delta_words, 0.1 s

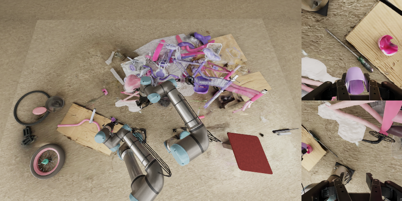R -51 960 195, -9 91 -40, 90 25 36, 54. L -348 1098 58, 1 91 42, -93 16 -33, 44. Camera 1248, 2 97 25, 100 -2 0

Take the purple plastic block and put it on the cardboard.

R right 0 tipaway 0 open 1 L left 4 near 1 ccw 1 close 40
